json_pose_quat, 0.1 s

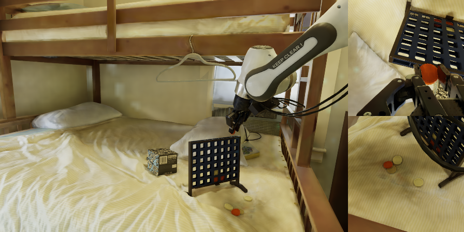R 640 -193 355, 35 -23 -91, 15 97 -19, 30. Camera 189 596 572, 71 -68 -19, -69 -72 4
{"arm": {"position": [0.640, -0.193, 0.355], "rotation": [0.185, 0.055, 0.975, -0.106], "gripper": 0.030}}

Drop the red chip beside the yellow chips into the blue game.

{"arm": {"position": [0.655, -0.205, 0.367], "rotation": [0.219, 0.136, 0.962, -0.087], "gripper": 0.000}}
